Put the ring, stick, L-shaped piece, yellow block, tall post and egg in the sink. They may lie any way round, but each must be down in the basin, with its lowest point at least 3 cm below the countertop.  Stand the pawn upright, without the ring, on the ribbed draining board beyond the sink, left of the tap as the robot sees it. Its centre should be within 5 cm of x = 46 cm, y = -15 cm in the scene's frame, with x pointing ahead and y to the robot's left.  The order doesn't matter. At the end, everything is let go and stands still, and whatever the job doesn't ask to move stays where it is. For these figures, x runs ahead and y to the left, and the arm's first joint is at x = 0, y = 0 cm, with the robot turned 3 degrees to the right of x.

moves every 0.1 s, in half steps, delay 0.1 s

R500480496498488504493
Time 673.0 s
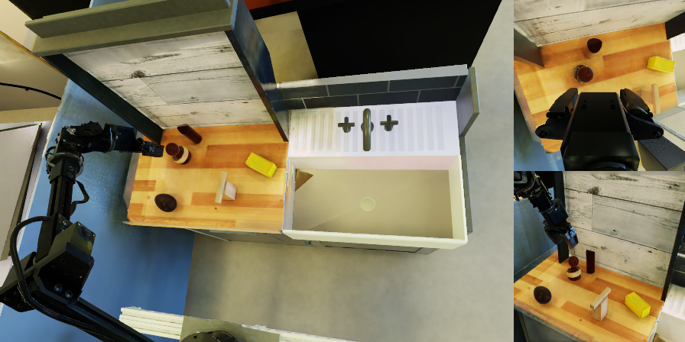C565 R398642316531592522408523532056

R508458491496476505493
R498452480496470509500
R488454473496470509500
R488466467495470507500
R493474466496470505500
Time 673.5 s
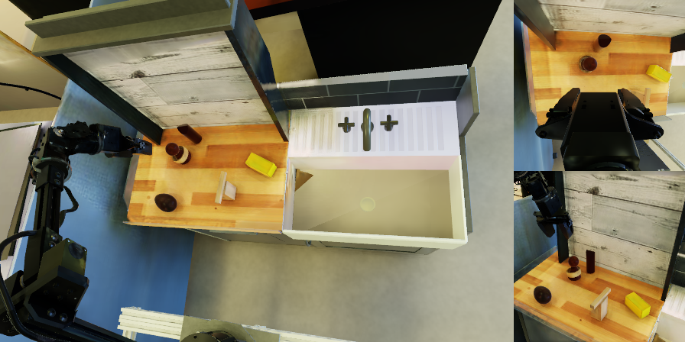C565 R396634311521595524402520506050

R492486464496470505500
R488494462493470506500
R488506462491468505500
R489514465494468504500
R490520467492470503500
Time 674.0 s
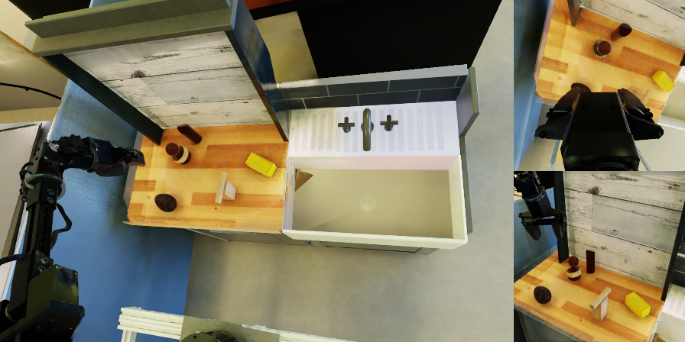C565 R394632303509597523404515476050

R490524472492470503500
R493536475488470502500
R498548475486470498500
R502546481487472499500
R508544486487474499500
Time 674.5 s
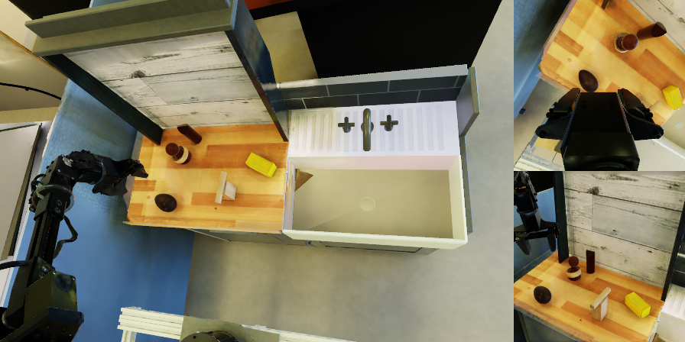C565 R392639297501599517416510447050

R508546491488474497500
R507546490488472497500
R503548488487472499500
R505550489488472497500
R504550495489472495500
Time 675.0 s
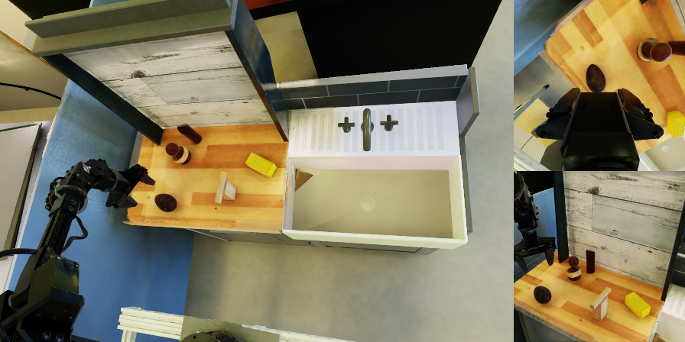C565 R390648294497600509436505423050

R502546501493474497500
R504532502494486498500
R504526500494494498500
R504524502496494498500
R504526500496496498500
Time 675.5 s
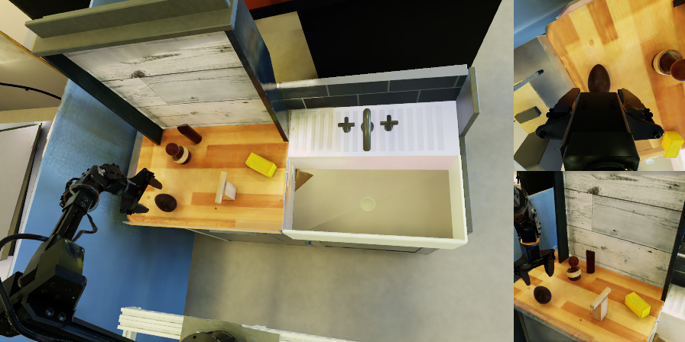C565 R390657293499600503452502412050

R506522501496496498500
R504520502
R506520502498498499500
R504520502498496499500
R506516501
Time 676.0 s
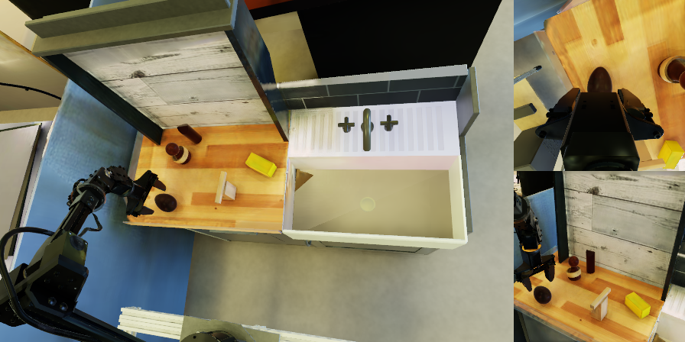C565 R390661293499600502458501409050

R506510501
R506504502
R506504502
R506506502
R506504502
R504502502
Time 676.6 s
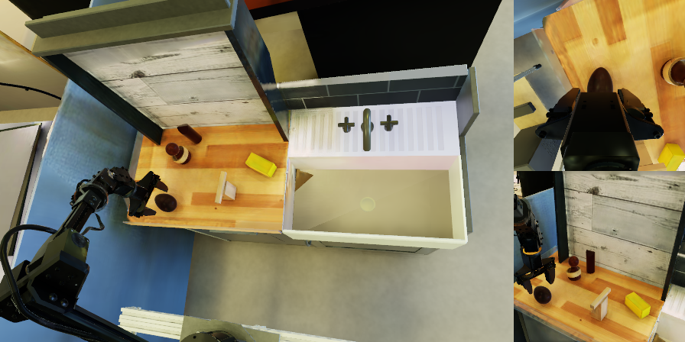C565 R390662293499600501458500409050

hold
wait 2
R503514497498500499500
R506526492496498498500
R507526490
R504522495
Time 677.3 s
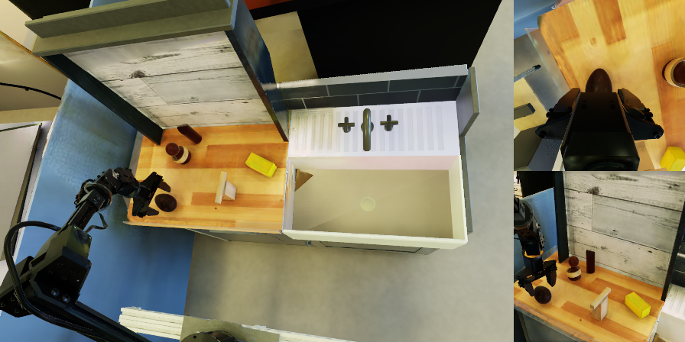C565 R390665294499600501458500409050

R504522495
R502520494
R502518494
R502516494
R501514494
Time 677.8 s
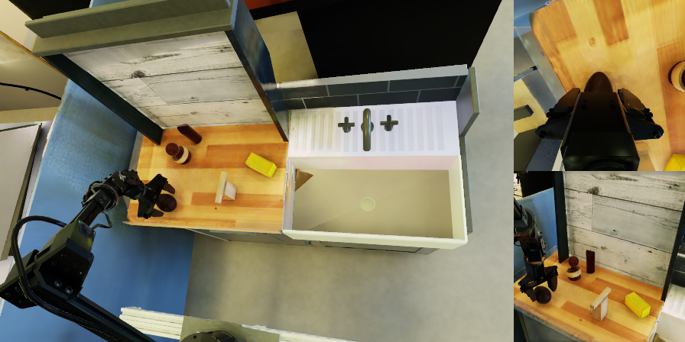C565 R390669294499600501458500409050

R502514494
R502514494
R502508496498500499460
R502504496498500499460
R502502496498500499461
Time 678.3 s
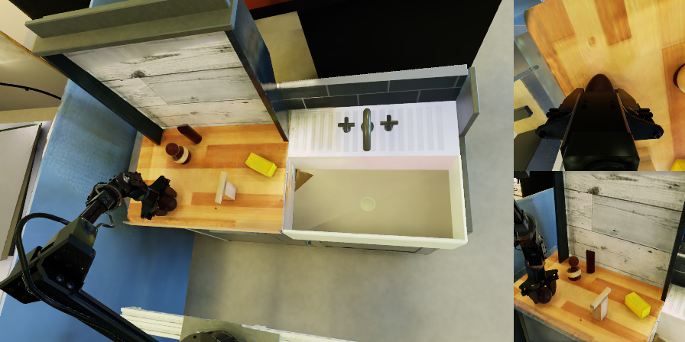C565 R391672293499600500458500409040

R502502496498500499461
R502502494498500499461
R502502494
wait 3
R501472498500504500490
R500442500500508500490
R512424503502514501490
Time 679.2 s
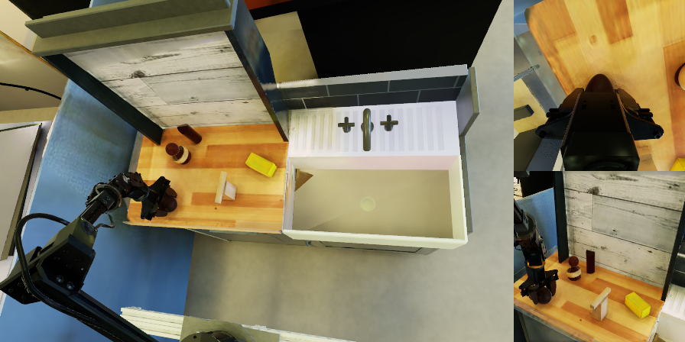C565 R391670292500600499457499410040

R520412509507518503490
R549416508506524502490
R572424509504528502490
R580442510504530502490
R579458510504528502490
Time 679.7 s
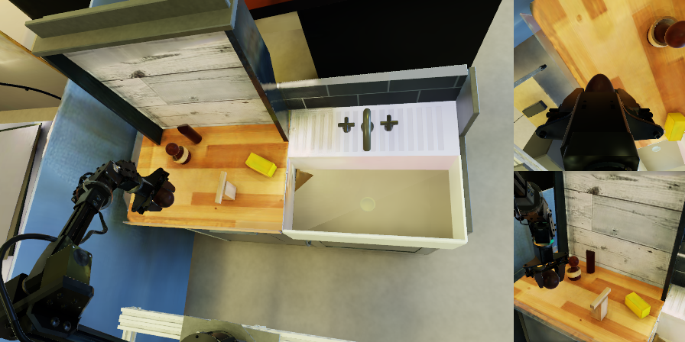C565 R401653292500600499443499418040

R574470505504526502490
R575476508504524500490
R579482510503524499490
R576486506503524499490
R578496505503524499490
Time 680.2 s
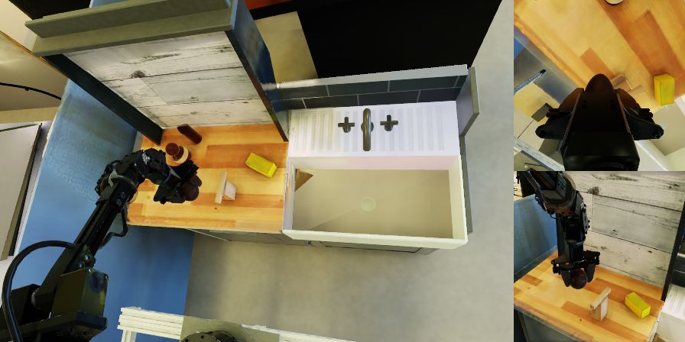C565 R418649294499600500426499432040

R579504508503524499490
R576506506500524500490
R576506511503526499490
R578506516504528500490
R574506516504526500490
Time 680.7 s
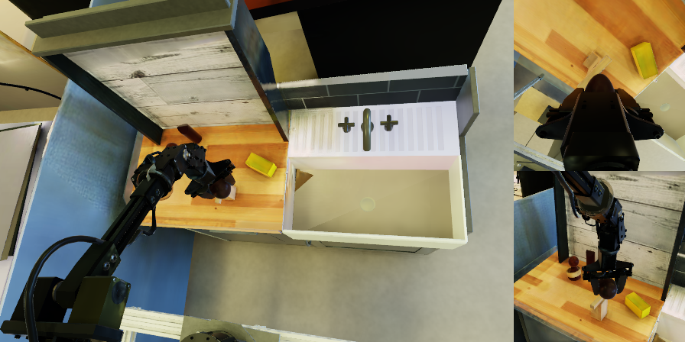C565 R436650294499600499415499448040

R572510514505526498490
R575516513504526500490
R571518511503524499490
R572522509501528498490
R571526511503530499490
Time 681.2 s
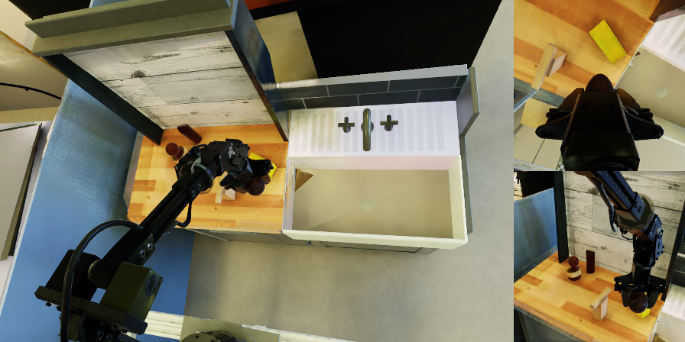C565 R452655296499600499406499466040

R570526510503528499490
R569532508503528499490
R568536509503526497490
R567540507501526498490
R562544507501524498490
